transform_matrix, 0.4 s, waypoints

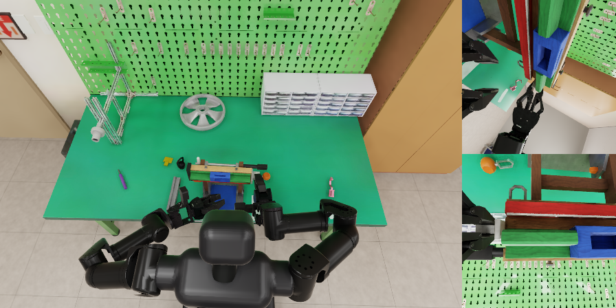R 475 -125 252, 96 17 -20, 20 0 98, 12. L 374 46 212, 49 -87 -10, -75 -48 45, 39. Camera -151 -29 1428, 54 2 -84, 4 -100 0
right matrix: -0.170 0.201 0.965 0.475 0.985 0.002 0.174 -0.125 0.033 0.980 -0.198 0.252; gripper: 0.012
left matrix: 0.438 -0.754 0.489 0.374 0.141 -0.480 -0.866 0.046 0.888 0.448 -0.104 0.212; gripper: 0.039

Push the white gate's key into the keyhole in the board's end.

right matrix: -0.157 0.452 0.878 0.475 0.983 -0.011 0.182 -0.123 0.092 0.892 -0.442 0.257; gripper: 0.000
left matrix: 0.439 -0.754 0.489 0.375 0.142 -0.479 -0.866 0.046 0.887 0.450 -0.103 0.213; gripper: 0.040
